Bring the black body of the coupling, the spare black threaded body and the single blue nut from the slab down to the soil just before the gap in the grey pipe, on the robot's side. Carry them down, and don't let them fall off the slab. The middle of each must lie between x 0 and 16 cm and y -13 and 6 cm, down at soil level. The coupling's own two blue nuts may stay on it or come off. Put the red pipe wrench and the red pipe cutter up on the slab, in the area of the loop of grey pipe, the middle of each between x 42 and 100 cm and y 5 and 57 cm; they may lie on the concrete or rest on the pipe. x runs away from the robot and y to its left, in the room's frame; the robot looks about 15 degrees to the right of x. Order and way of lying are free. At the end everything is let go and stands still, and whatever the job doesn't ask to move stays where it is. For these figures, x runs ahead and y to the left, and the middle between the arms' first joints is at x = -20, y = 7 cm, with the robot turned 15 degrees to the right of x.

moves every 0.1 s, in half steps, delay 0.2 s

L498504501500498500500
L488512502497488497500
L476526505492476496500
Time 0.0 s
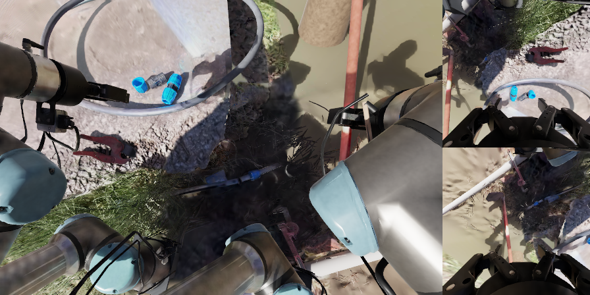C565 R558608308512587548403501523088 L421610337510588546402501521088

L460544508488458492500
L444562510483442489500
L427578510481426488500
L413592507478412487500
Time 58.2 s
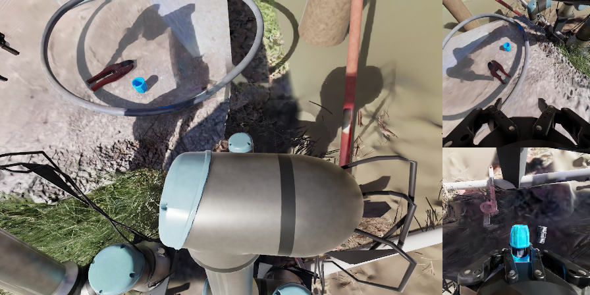C565 R502737303506596472402500480040 L327621379534594508482515403088

R499506496
hold
hold
hold
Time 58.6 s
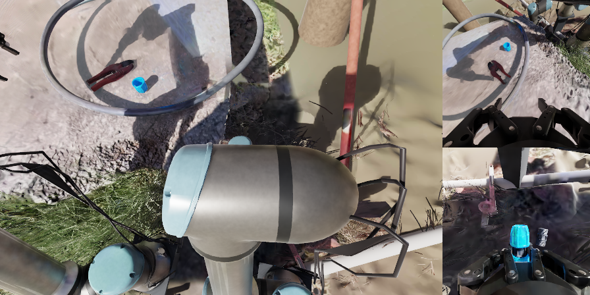C565 R502740301506596471402500479040 L327621379534594508482515403088

R499522503
R500570504
R499618503
R501628502
R500604500
R499570498
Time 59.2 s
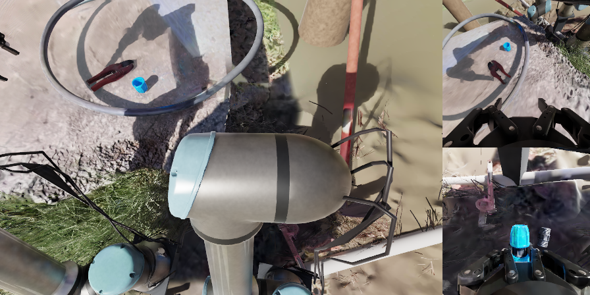C565 R501747301506595471402499479040 L327621379534594508482515403088

R500538500
R500518500
R501508502
R501504502
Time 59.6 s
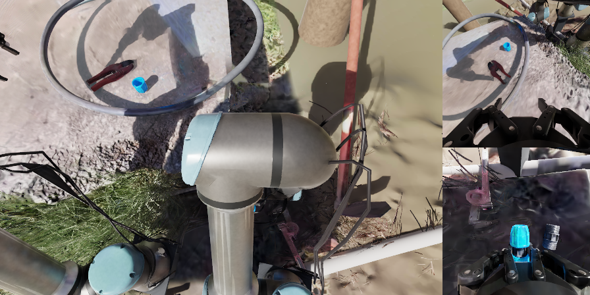C565 R501757301506595471402499479040 L327621379534594508482515403088

hold
hold
hold
R501500502502500499514
R501500502502500499513
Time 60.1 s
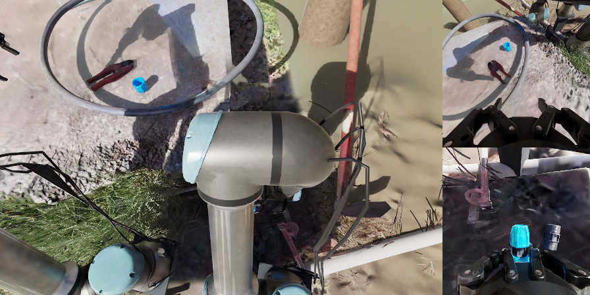C565 R501757301506595471402499479040 L327621379534594508482515403088

R501500502502500499513
R500500500500500500513
R499488498500500500510
R499476498
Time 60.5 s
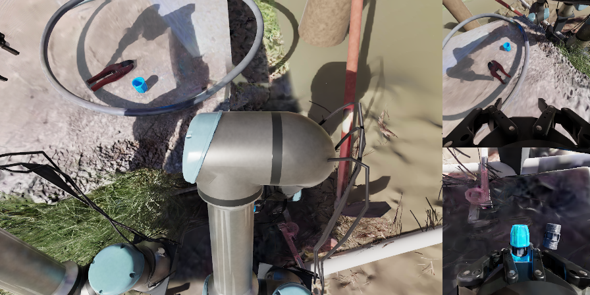C565 R501757301506596472402500478048 L327621379534594508482515403088

R499464498
R500456500
R500452500
R500450500
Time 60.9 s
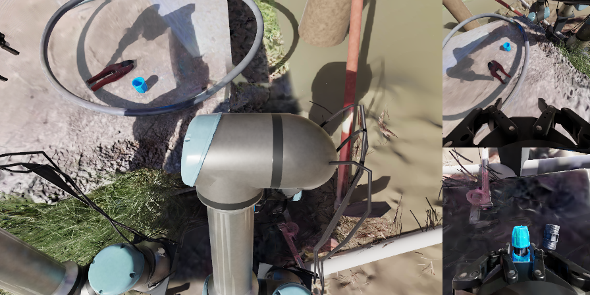C565 R501755301506596472402500478053 L327621379534594508482515403088

R500452500
R500452500499500498535
R500452500499500498535
R500462500499500498535
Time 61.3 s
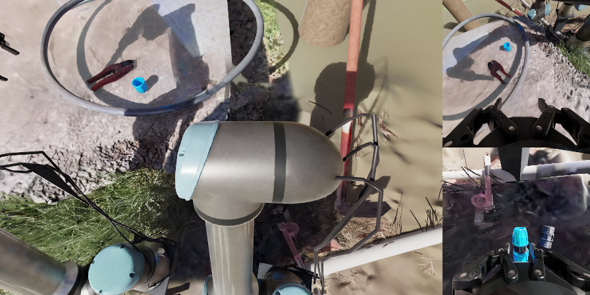C565 R501750301506596472402500478053 L327621379534594508482515403088

R500474500500500500534
R500484500500500500519
R500492500
R499496498
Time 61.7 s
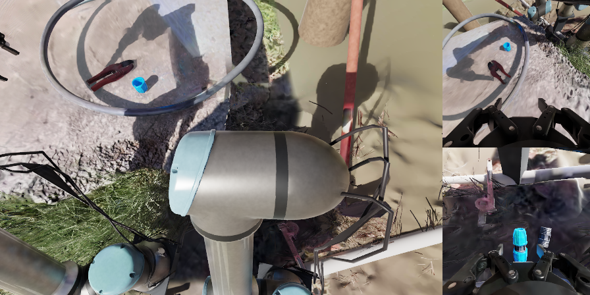C565 R501745301506596471402500479086 L327621379534594508482515403088

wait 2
R502488506
R505460524503500503500
R511416547508500504500
R517362575513500506500
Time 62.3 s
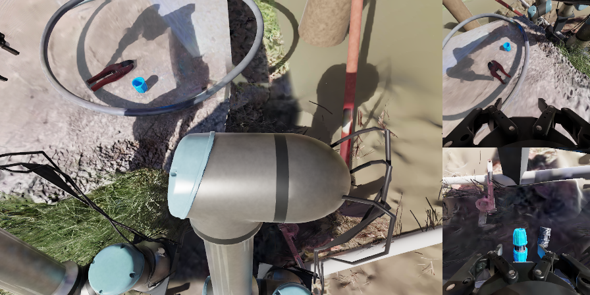C565 R501744301506596471402500478087 L327621379534594508482515403088

R524308587518500508500
R530256587522502509500
R524296566517502506500
R527268550520502508500
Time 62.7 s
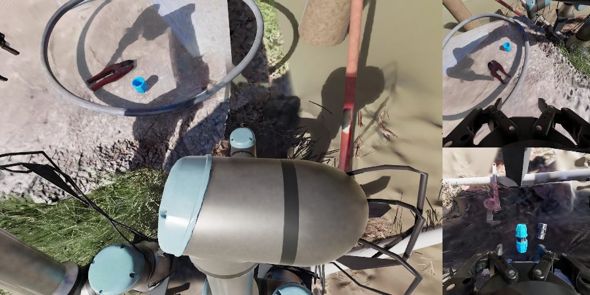C565 R503730309504597476402499478087 L327621379534594508482515403088

R525246527522500507500
R520294514517500506500
R517274494519500506500
R513272472519500506500
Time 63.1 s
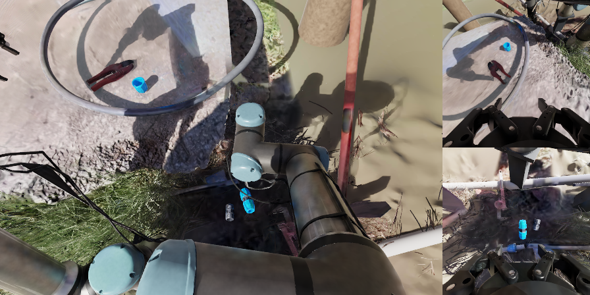C565 R506703316501599484402498479087 L327621379534594508482515403088

R511270453520500503500
R507290444518500504500
R502334448516500503500
R501390461511500502500
